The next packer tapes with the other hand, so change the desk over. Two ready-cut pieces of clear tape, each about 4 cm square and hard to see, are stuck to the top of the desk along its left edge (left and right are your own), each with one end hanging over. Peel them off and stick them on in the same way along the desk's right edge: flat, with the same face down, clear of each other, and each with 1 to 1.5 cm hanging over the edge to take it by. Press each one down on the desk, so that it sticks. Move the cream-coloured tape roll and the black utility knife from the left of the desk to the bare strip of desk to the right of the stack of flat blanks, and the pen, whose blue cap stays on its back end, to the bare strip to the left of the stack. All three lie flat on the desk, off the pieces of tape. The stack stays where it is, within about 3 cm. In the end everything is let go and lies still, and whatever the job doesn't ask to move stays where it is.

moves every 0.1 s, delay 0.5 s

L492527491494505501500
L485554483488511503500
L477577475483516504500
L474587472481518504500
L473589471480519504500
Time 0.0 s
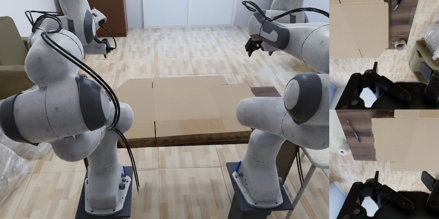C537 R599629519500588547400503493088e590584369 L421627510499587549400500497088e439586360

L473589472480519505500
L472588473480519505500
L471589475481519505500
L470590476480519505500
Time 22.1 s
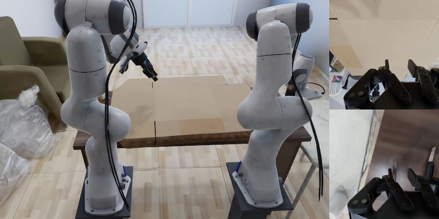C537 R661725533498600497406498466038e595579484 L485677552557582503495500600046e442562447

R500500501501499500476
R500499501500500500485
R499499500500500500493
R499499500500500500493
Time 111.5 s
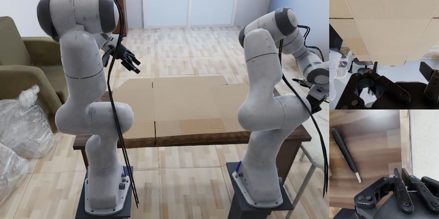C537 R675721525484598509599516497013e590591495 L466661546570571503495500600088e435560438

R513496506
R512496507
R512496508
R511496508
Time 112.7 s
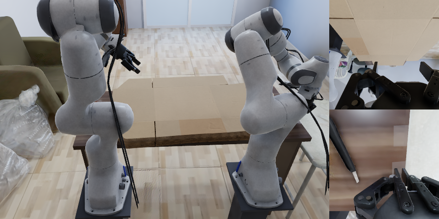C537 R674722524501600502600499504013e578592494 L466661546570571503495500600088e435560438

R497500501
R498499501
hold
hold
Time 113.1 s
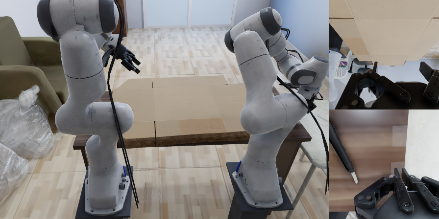C537 R674723524501600501600499504013e578592495 L466661546570571503495500600088e435560438

hold
R499503501
R499506502499499500500
R499508502
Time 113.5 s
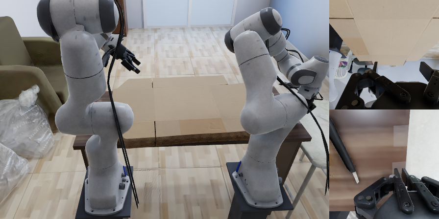C537 R674723524500600501600500504013e578592495 L466661546570571503495500600088e435560438

R499510501498498500500
R500512500498498500500
R501512500498498500500
R502512500498498500500
R502512500
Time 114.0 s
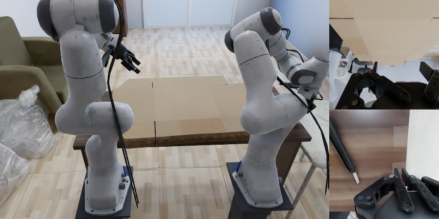C537 R673723524500600502600500503013e578592495 L466661547570571503495500600088e435560438

R503512500498498500500
R503511500
R503511500
R503510500498498500500
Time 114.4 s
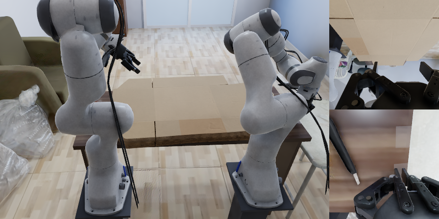C537 R673724524500600500600500505013e578594496 L466661547570571503495500600088e435560438

R503509500
R503509500
R503506500499499500500
R503502500500500500500
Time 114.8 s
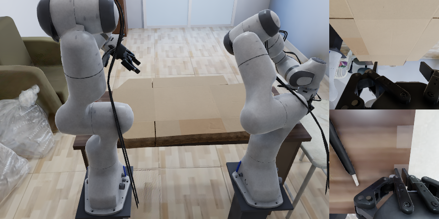C537 R673726524500600499600500505013e578595497 L466661547570571503495500600088e435560438

R503499500
R503496500501500500500
R503491500503501500500
R503485500504502500500
R501474504504502500500
R497464507504501500500
R490457514503501501540
R483453519502500502540
R480453522501500502540
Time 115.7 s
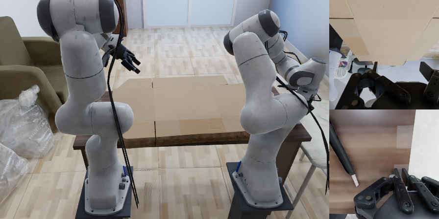C537 R673726525500600499600500505013e578595496 L466661546570571503495500600088e435560438

R480454523501500502540
R485467515500501502540
R489480507500501502540
R493491499500501502535
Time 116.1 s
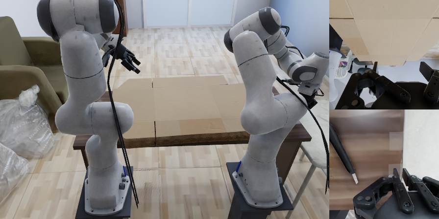C537 R675717528502600502600498504021e577591494 L466661546570571503495500600088e435560438

R495496495500500502525
R496496495500500502516
R496496495500500501507
R496497496
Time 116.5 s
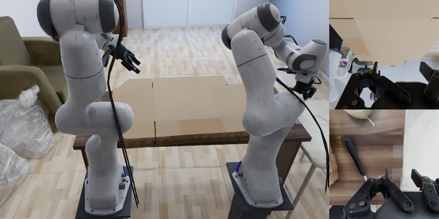C537 R671706535502600502600498504058e573586489 L466661547570571503495500600088e435560438

R495497498
R496498499
R498499500
hold
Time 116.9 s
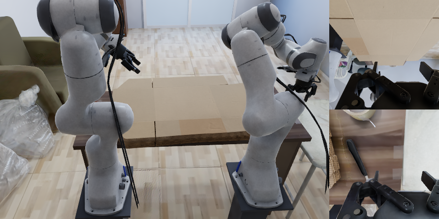C537 R670705535501600502600499504088e573585488 L466661547570571503495500600088e435560438

hold
R502501500
R503501500
R503500500
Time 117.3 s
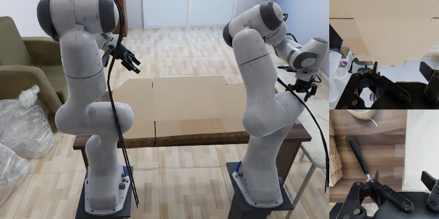C537 R669704534500600502600500504088e574584487 L466661547570571503495500600088e435560438

R503500500
R503501500
R502501500
hold
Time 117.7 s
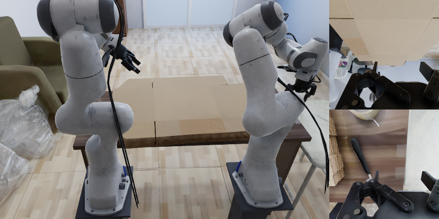C537 R668704534499600503600501504088e574583486 L466661547570571503495500600088e435560438

hold
hold
hold
hold
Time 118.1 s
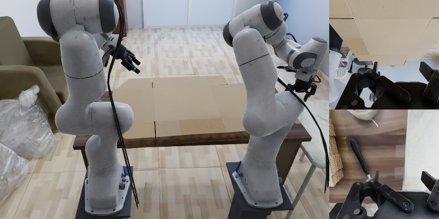C537 R669704534500600503600500504088e574583486 L466661547570571503495500600088e435560438

hold
hold
hold
hold
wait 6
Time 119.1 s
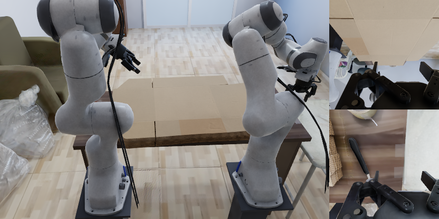C537 R669704534501600502600499504088e574583486 L466661547570571503495500600088e435560438

hold
hold
hold
hold
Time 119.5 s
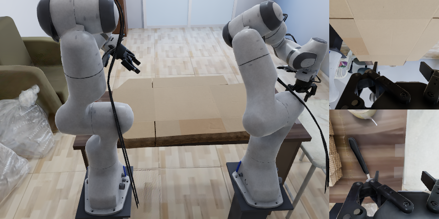C537 R669704534501600502600499504088e573584486 L466661547570571503495500600088e435560438

done
